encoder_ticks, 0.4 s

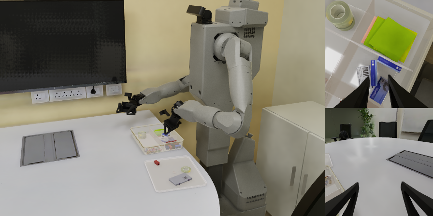R joints 12 -34 7 99 -29 3 34, 536 -222 146, 71 70 -9, 70 -71 -1, 74. L joints 25 44 -77 -122 54 54 -24, 301 -30 55, 23 -42 -88, -88 -47 0, 32. Camera 973 1693 888, -33 -88 -34, -94 35 0
2182,1665,2125,3179,1723,2082,2433,74,2330,2546,1170,657,2660,2663,1773,32

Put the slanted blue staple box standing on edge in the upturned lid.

2179,1664,2126,3179,1722,2083,2435,74,2332,2546,1174,658,2657,2658,1771,32
